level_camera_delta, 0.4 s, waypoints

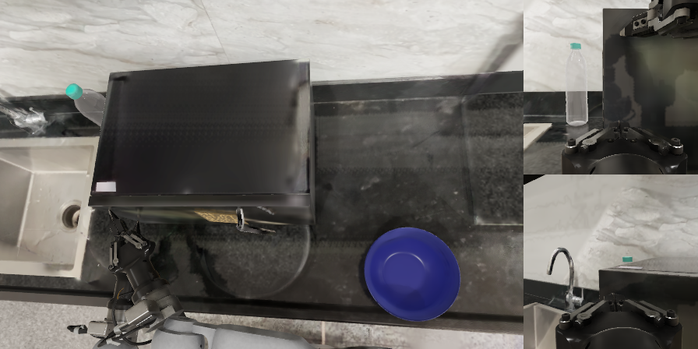R -431 675 130, -55 0 84, 84 1 55, 0. L -441 802 125, 9 0 100, 100 0 -9, 0. Camera 885, -17 95 27, 98 17 0

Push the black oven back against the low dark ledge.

L497502508500500500500
